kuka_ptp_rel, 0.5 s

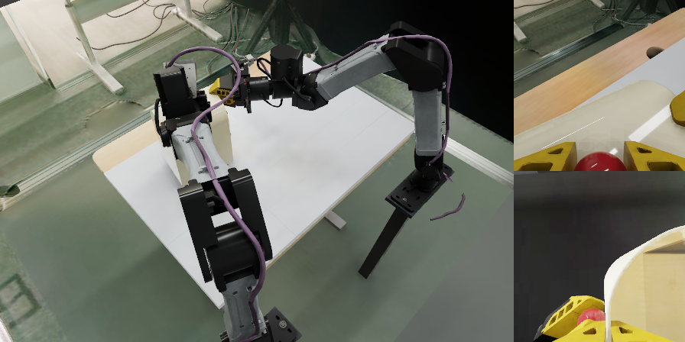R joints 28 112 66 43 -23 90, 462 8 220, 63 78 -4, -4 -2 -100, 2. L joints -22 100 79 -7 14 5, 469 72 231, 69 -55 -46, -61 -79 4, 23. Camera -109 401 816, 44 -41 -80, -68 -73 0

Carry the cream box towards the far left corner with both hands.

R: PTP_REL {A1 0.05, A2 3.19, A3 -1.88, A4 5.20, A5 0.30, A6 0.08}
R: GRIP(0.0)
L: PTP_REL {A1 0.09, A2 1.13, A3 -4.01, A4 5.09, A5 0.40, A6 0.09}
L: GRIP(0.0)
